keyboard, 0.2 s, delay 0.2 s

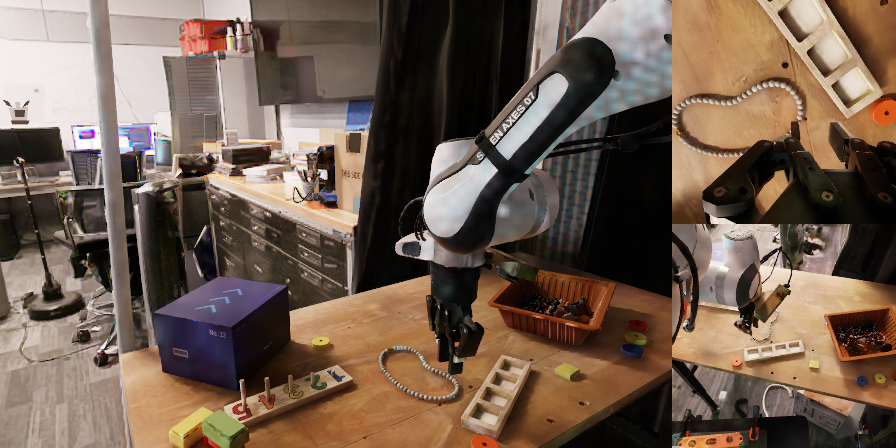R 170 389 626, -1 100 -1, 24 -1 -97, 30. Camera 466, -1 25 97, 100 3 0

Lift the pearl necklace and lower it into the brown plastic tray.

> a1 f5
